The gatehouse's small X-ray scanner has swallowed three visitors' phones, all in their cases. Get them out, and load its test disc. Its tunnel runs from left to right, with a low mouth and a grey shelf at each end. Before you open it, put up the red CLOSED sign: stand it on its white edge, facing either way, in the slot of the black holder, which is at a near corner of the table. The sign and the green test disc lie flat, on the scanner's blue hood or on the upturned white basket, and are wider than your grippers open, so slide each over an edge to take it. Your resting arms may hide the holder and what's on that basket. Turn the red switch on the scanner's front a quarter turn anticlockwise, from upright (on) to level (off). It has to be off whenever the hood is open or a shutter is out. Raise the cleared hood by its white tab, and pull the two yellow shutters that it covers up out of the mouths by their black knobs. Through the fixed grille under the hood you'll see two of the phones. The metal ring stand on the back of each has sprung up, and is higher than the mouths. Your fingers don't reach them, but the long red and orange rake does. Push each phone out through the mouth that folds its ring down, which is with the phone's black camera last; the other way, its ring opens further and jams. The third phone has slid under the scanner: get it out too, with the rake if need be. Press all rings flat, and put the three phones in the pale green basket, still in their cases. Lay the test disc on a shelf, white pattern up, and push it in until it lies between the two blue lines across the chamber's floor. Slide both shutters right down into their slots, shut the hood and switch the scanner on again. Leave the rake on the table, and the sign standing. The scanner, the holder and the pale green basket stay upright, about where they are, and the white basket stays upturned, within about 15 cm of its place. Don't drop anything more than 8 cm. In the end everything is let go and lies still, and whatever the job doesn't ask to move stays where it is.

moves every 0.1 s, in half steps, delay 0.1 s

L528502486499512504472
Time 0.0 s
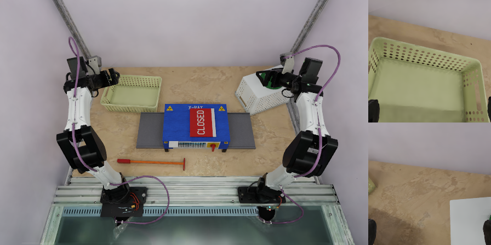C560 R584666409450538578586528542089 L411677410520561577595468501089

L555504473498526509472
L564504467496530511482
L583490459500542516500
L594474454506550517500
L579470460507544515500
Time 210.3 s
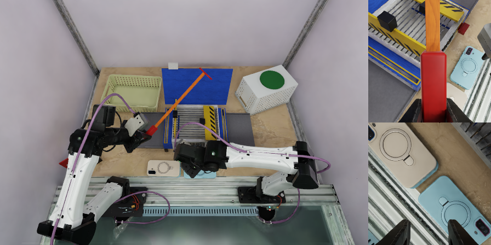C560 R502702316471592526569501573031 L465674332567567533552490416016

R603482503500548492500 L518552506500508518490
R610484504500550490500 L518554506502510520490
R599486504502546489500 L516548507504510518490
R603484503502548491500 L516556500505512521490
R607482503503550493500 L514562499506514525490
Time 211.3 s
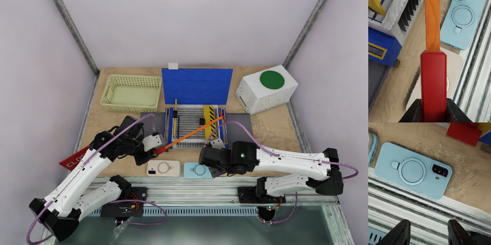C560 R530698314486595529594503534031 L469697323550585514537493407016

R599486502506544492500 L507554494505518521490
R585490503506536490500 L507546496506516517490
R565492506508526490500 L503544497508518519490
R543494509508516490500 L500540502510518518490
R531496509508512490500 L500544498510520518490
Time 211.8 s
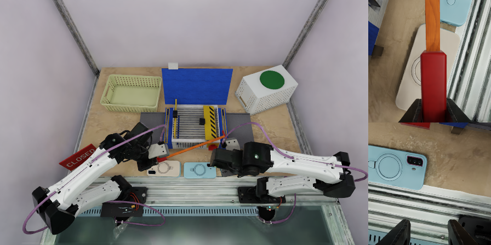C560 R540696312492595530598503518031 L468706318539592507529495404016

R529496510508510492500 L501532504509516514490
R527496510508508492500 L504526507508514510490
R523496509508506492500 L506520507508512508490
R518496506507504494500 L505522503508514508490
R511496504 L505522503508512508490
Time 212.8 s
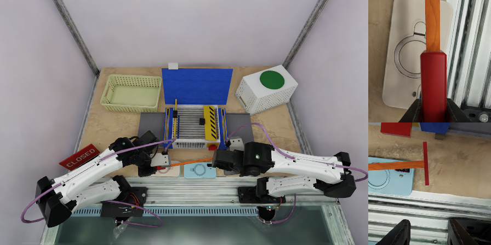C560 R544696314497594535599499512031 L465716314526597502517497401016

L508506510508506500490
L509504512508506500490
L509504512506506501490
L511502512506506499490
L508502510506504499490
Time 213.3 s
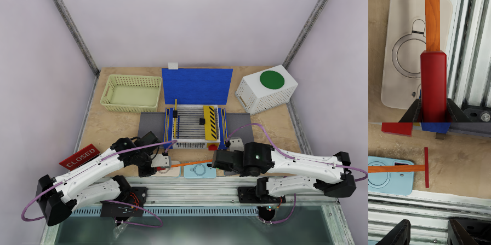C560 R543696314497594535599499512031 L465717314525597502515498401016

L506500507
L503502503
hold
hold
hold
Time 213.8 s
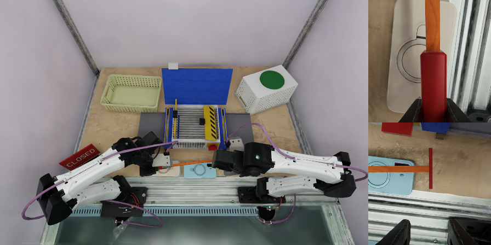C560 R543696314497594535599499512031 L466717315525597504513500401016

hold
R493526514499498504500
R485552526499496506500
R481570535500494508500
R479572533501494512500
R476562528503492514500
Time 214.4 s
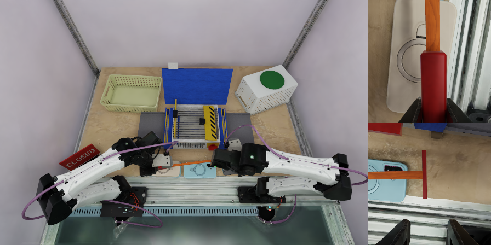C560 R545704316500594534599496512031 L466717315525597504513500401016

R477554524503494514500
R478536519503496512500
R481530515500496510500
R486526509500498508500
R493528506499498506500
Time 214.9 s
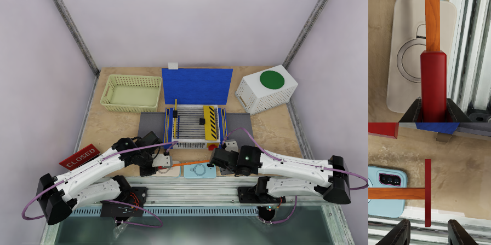C560 R543714319497594534599498514031 L466717315525597504513500401016

R495526503
R495522503499498504500
R495520503
R497518503
R497520503498500502500
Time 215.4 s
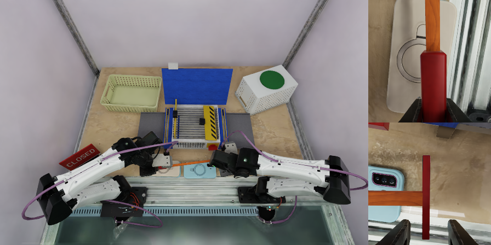C560 R544718319497594534599498514031 L466717315525597504513500401016

R497514505
R495508505
R495506505
R497506503
R497506503
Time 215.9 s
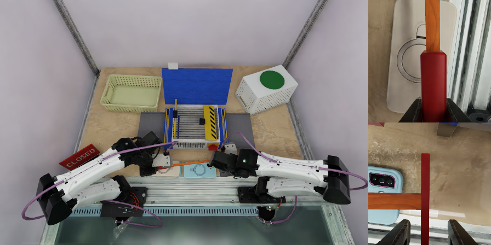C560 R544720319497594534599498514031 L466717315525597504513501401016

R498506502
R498504502
hold
hold
hold
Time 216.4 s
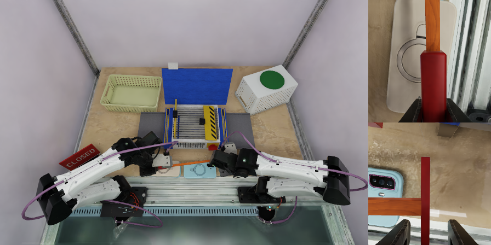C560 R543721320496594533599499514031 L466717315525597504513500401016

hold
hold
R500500500500500500470
R500500500500500500470
R500500500500500500484
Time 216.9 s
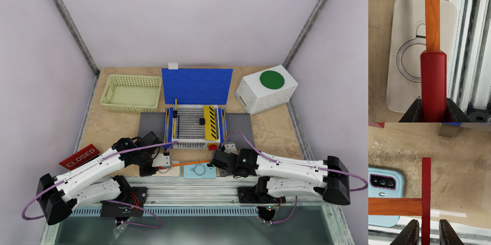C560 R543721320495594533599500514010 L466717315525597504513500401016

R504500499
R504500499
R504500499
R504500499
R504500499
R504500499
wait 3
L500500500500500500520
L500500500500500500520
L500500500500500500518
R496498501
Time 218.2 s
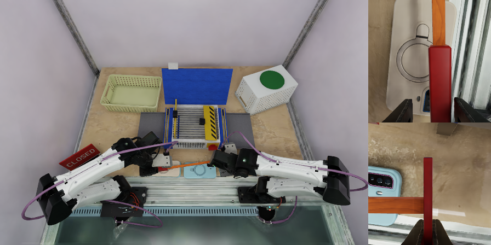C560 R544721319497594533599498515004 L466717315525597504514500401034

R493496504
R493496504
R493496504 L495472497497500503500
R493496504 L490442492495500505500
R493496504 L497412497498500502500
R493496504 L505394505502500498500
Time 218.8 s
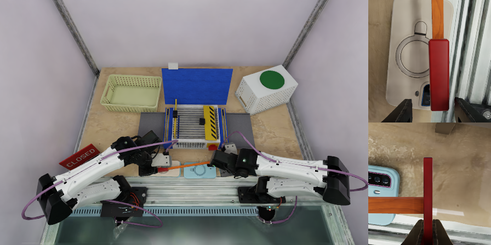C560 R544721319497595532599498515005 L466713315524597503514500401034

R493496504 L500428502
R493496504 L495462497
R495496503 L490490492
R496496501 L495494495
L500492500
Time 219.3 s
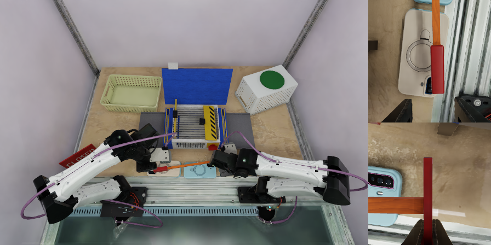C560 R544721319496594533599499515004 L466703315525597504513500401034

L500492502
L503490503
L503492503
L502494502
hold
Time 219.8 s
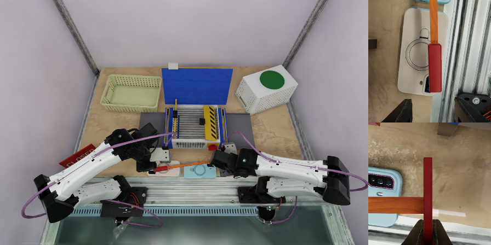C560 R544721319496594533599499514004 L466702315524597503513500401034

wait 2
R508492492494492493497
R520484481489486486497
R526472472480474484497 L507498513503512495540
R531466464471464482497 L514496524506524490540
R542476458463456480497 L509524531504528491539
R551490454456452479497 L502552534503528493516
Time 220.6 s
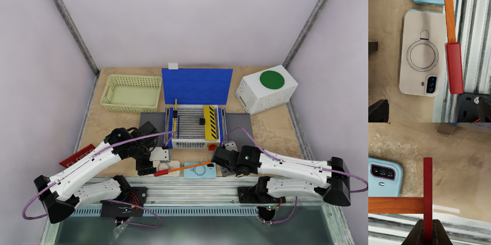C560 R545716318497596528597496522004 L466702316526596502510500400076

R562502449452446478497 L501552524501522496510
R568504446450442480497 L503542512502518498500
R576496464452448488497 L510518506503514495500
R582488482456454496497 L507512503503510495500
R574486490461462499497 L504512499502506498500
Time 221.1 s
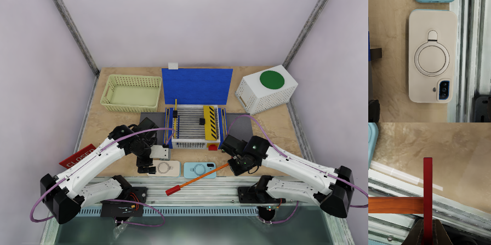C560 R557715317503600508591494542004 L466707320528596500502500400088

R568486493472470502497 L502512498
R567486495478478503497 L500510498
R572486502485488505497 L500506498
R551486499487490505497
R551488497491488506497
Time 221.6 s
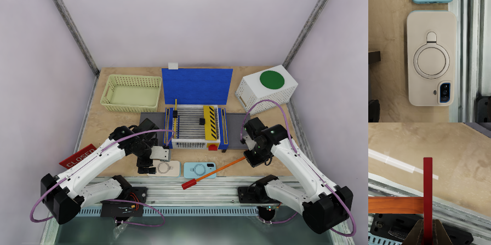C560 R573712322505600501591495541004 L467708320528596500499500400088

R555490498493488506497
R574492502497496505497
R551494497495492507497
R549498497499484506497
R551500501504482509497
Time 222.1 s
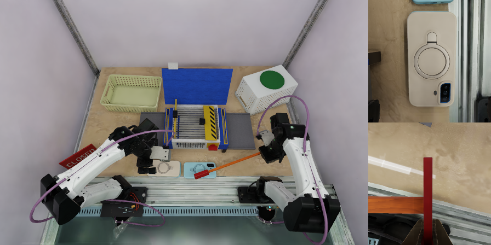C560 R587710324505600501594495534004 L467708320529596500499500400088

R569502505508488510497
R548502506508486510497
R543508509513482511497
R547514510517482513497
R563518506522490514497
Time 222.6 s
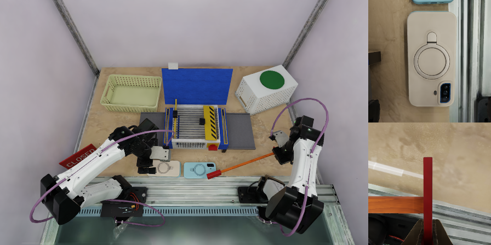C560 R601710324507600506595492531004 L467708320529596500499500400088

R549520507520488514497
R542528503518490514497
R540536495518496516497
R550544487520504518497
R536542488518502518497
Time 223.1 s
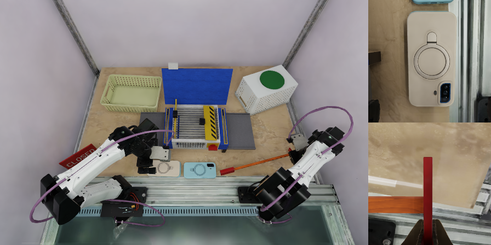C560 R617711321508599515597489521004 L467708320529596500499500400088

R533544503522504516497
R532540513526504515497
R533542517528508514497
R522536516525506513497
R502540520522504516497
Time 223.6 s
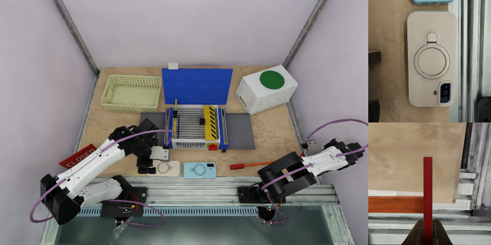C560 R629716318509597522599489508004 L467708320529596500499500400088

R486544522520502518497
R478548519517502521497
R475546516515504521497
R475540516515504519497
R475538516515506519497
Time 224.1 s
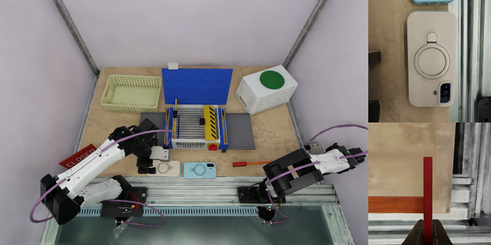C560 R632721319509596527599490504004 L467708320529596500499500400088

R474538514515506521497
R472538512515506521497
R472534512513504522497
R468528513513502520497
R468522513513500520497
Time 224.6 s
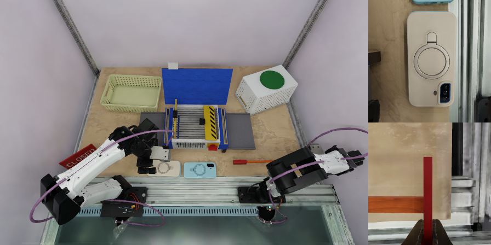C560 R633725320508596528600492500004 L467708320529596500499500400088

R466520512512500518497
R464520512510500518497
R463520510510500518497
R467516509510500516497
R477508509509498512497
